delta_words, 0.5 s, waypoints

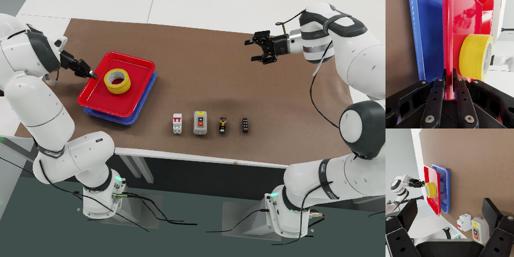R 244 729 734, -83 51 24, 49 86 -14, 87. L -453 893 724, 81 54 -24, 51 -84 -16, 12. Camera 988, 2 89 45, 100 -2 0

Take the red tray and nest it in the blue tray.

R down 1 away 3 tipaway 0 open 1 L right 1 near 1 tipnear 1 close 12
